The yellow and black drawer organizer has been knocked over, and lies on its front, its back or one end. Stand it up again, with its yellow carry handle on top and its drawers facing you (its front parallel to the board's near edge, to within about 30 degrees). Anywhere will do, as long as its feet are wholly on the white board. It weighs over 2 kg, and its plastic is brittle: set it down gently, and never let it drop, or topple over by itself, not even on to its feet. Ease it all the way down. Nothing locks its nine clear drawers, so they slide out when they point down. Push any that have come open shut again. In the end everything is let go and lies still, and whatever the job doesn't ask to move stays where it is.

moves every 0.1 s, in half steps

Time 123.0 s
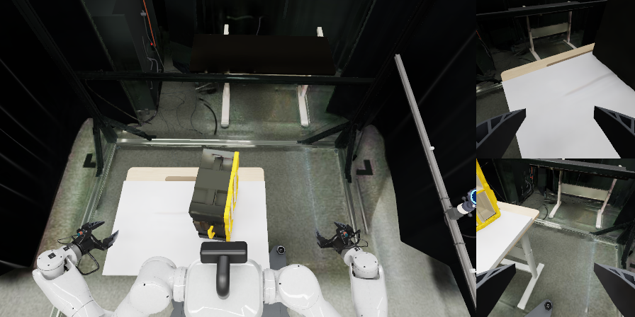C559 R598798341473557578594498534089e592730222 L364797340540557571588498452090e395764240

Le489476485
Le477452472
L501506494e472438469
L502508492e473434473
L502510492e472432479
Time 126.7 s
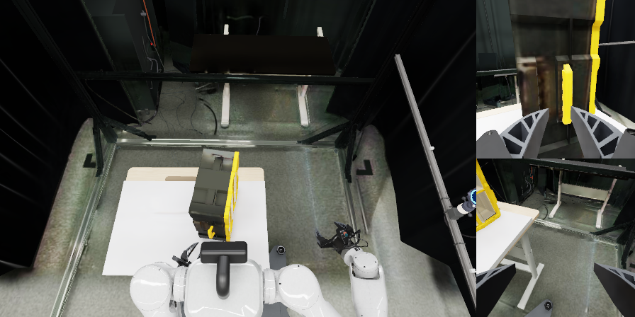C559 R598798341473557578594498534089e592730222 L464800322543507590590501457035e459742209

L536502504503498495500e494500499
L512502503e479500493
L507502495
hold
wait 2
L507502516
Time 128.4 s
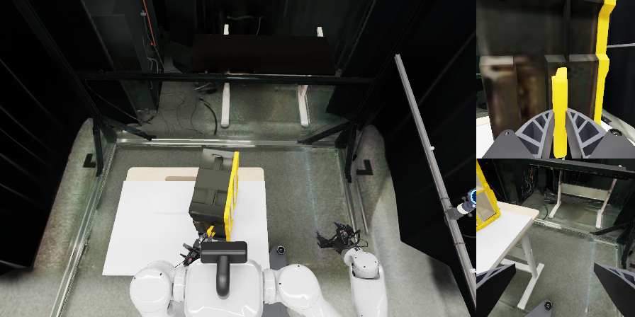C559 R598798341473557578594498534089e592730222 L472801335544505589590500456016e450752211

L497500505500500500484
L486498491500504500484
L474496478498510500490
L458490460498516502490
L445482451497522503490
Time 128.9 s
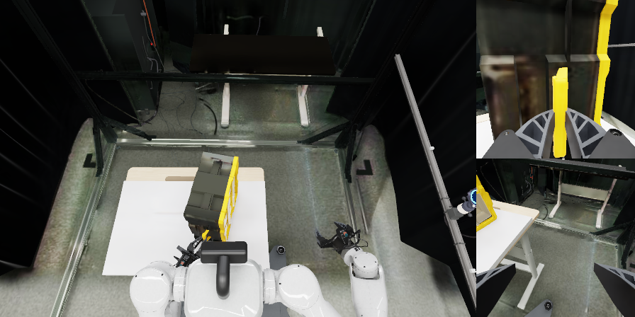C559 R598798341473557578594498534089e592730222 L465801329551507585586498449016e441750210

L423484450497526505490
L408488453496528507490
L397494467493528511490
L392496478492528510490
L388496497491524512490e415500532
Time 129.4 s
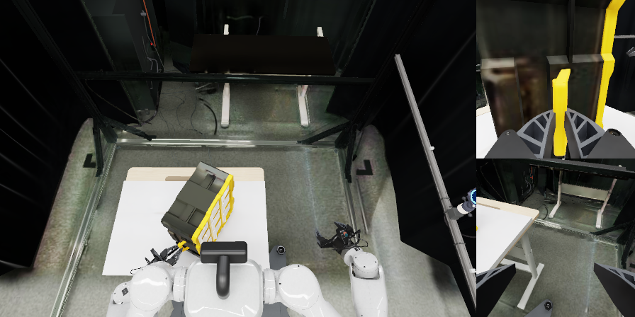C559 R598798341473557578594498534089e592730222 L440800319570516570571499430014e413743213

L387498510491522514490e428512539
L386494532493518513490
L388496545491516514490
L395494558493516515490
L398496569493514515490
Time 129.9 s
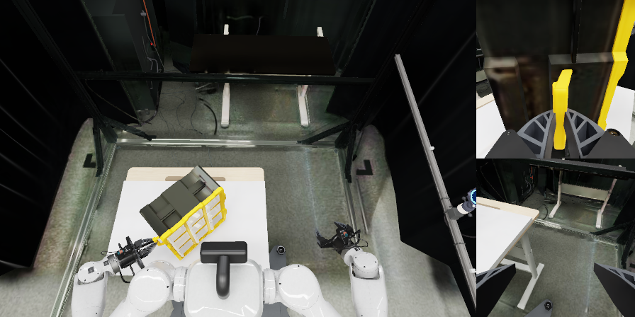C559 R598798341473557578594498534089e592730222 L413800327578531555558499419014e392744228

L409496584493512515490
L417496594493510515490
L432496604493510513490
L440494612495508513490e433464626
L449494620497504514490e442448632
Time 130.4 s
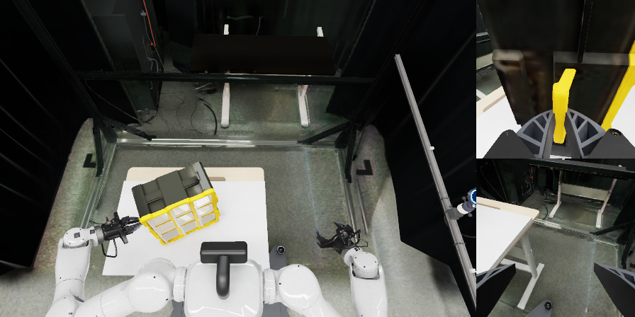C559 R598798341473557578594498534089e592730222 L396800351578543545550498414016e375740253

L457494619497504512490
L466494617498502508490
L500500500500500500490
L500500500500500500490
L499502485499496494490
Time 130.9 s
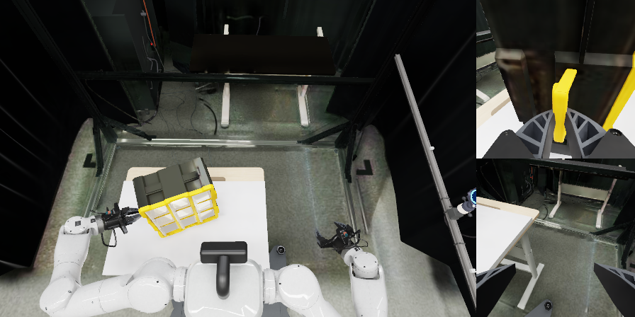C559 R598798341473557578594498534089e592730222 L395801358579543544549499413016e371736265

L504500493
L503500495e502506492
L503502497
L503500497
L503500497
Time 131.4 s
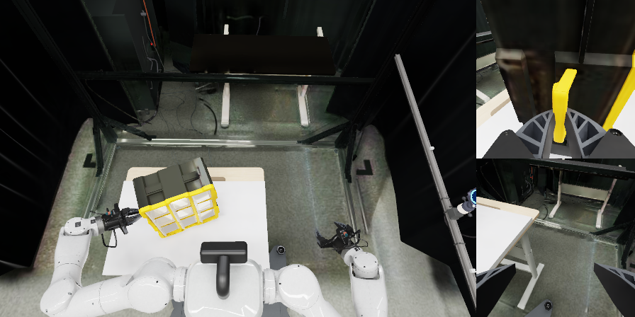C559 R598798341473557578594498534089e592730222 L395801357579543544550498413016e371736263

L503502497
R472508504498494502493 L503502497500500498518
R445516508495488503493 L502500498500500498518
R415526514493482505484 L480488487502498498513
R398530516493480505487 L455474480504496499500
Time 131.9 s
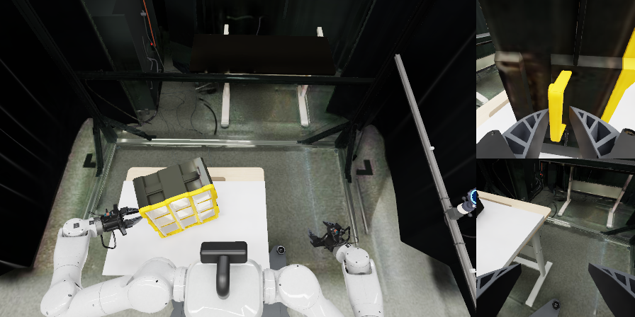C559 R586802343465559573591501542074e596731226 L393799355580541544549498413032e372738261

R388532516492476506481 L465486482514478491500
R386532515492476506487 L488498491524462483500
R386532515490476506481 L501504486529458480500e546544414
R384532515490476506487 L503502486531458480500e550542423
R386532515492476506481 L503504484530460478500
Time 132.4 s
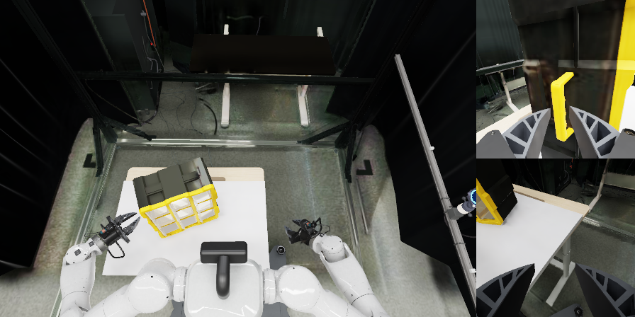C559 R557811347449562560580510559043e606732243 L391798353565516575575507434032e382748244

R384532513492476506487 L505504487530460478500
R385532511492478506483 L504500493530458478500
R387534512493478505489 L504498491530460478500
R388536508495480503486 L504500491531460478500
R391538502496482499491 L504500493531458478500
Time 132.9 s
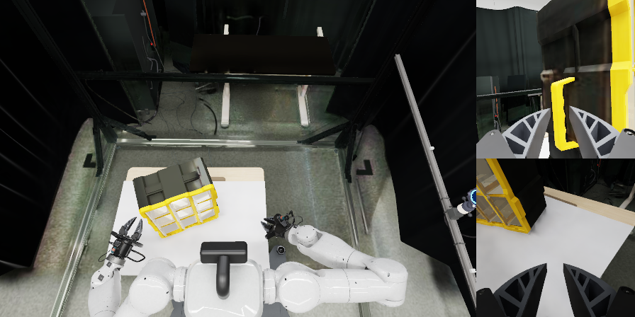C559 R528817353437560550570517569018e613726282 L392798350534484593594505467032e400762232

R395544495495482497490e444452723 L504500493527464479500e601570488
R389538492496482499494 L503498495524468483500e601566498
R412526499500490502495 L494496499514480491500
R428518500502494500500 L494498501505492497500
R463510500 L494498501e518512504
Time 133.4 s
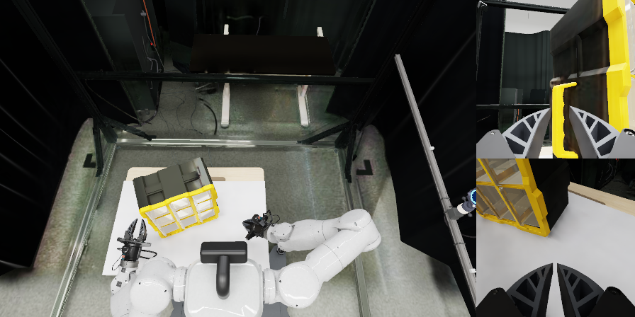C559 R507825353433561543564517575006e601724316 L393798349516470594599499483032e415772231

R486502497 L496500499e518512504
L494500501
L496500501
hold
hold
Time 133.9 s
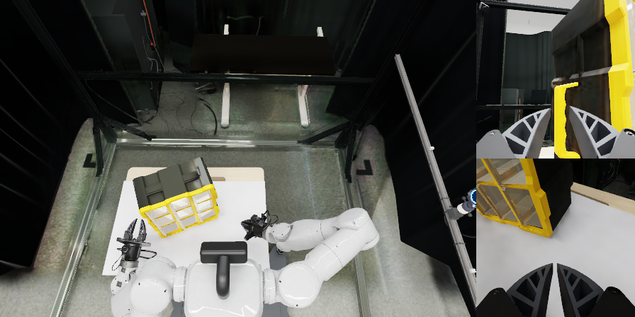C559 R506825352433561543564517575006e600724318 L392798349515470594599499484032e416773231

hold
hold
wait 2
L500496516
L503490533
L506482546
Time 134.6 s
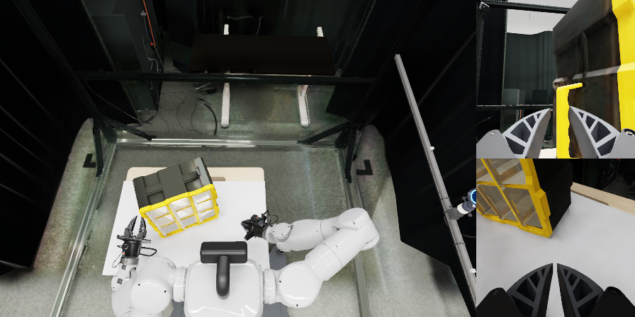C559 R506825353433561543564517575006e600724318 L392797353514470594599499485032e417774233

L511480554e512526527
L510484545e517526526
L503482533
L502490519
L502494509
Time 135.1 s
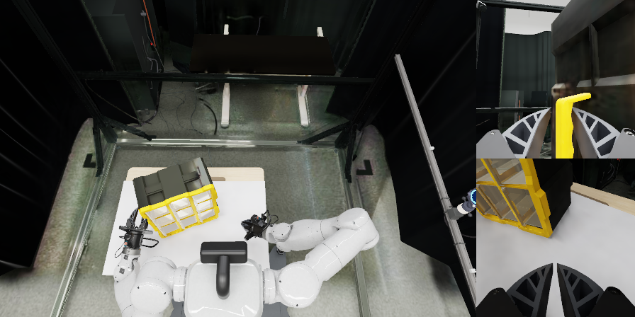C559 R506825353433561543564517575006e600724318 L393794361515469594599500484032e418778237

L501498504500500500468
L502500502500500500468
L498500502500498500481
L498500502500500500481
L498500502500500500481
hold
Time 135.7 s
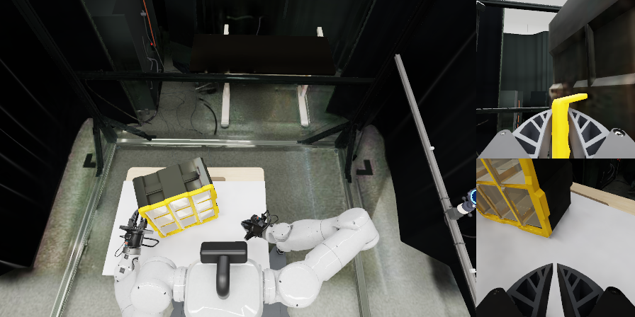C559 R506825353433561543564517575006e600724318 L394794361515469594599500484020e418778238

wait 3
L505486505499500504490
L514470511498502508490
L522448530499510514490
L526430549500518518490
R444512502504502501500 L524422567503524521490
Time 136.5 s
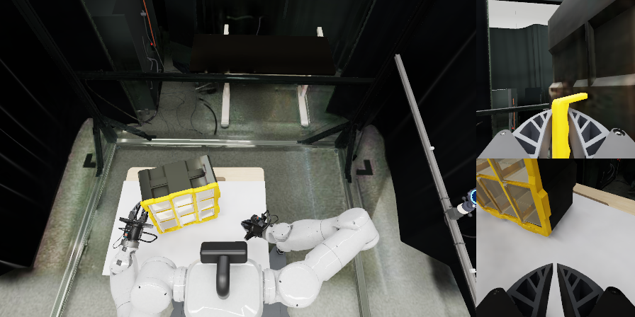C559 R505825353434560544565516575006e598726319 L397788369525476594597508477020e412776240

R388526504508506500500 L521418579507528522490
R358532493510502500500 L523418581509532523490
R358532493510502500500 L523422581509534523490
R358532495510502502500 L530418568513532523490
R357530497510504502500e386592524 L536414557515528524490
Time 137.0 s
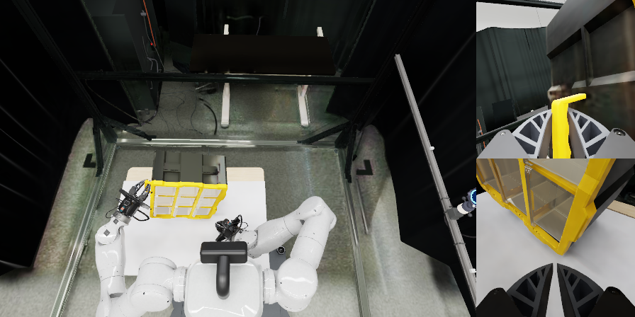C559 R472834354437556554569508572006e571745336 L404773387554481582583528452020e395774257

R361532498510504500500e384588507 L550410532518520529490
R361530498510504500500 L559406509519512533490
R373528498510504500500 L575418496519510533490
R384526499508504500500 L579434493518508531490
R408522500506504499494 L573458494511506523490
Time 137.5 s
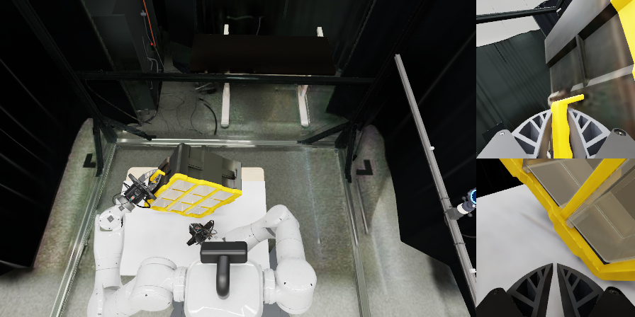C559 R440841355440551561572501570003e544762334 L421758389566489574566555449021e390770262

R426516500506504501494 L563470494508506518490
R463512500 L536480496504504509490
R488504499 L515488497
L502492498
L502492498
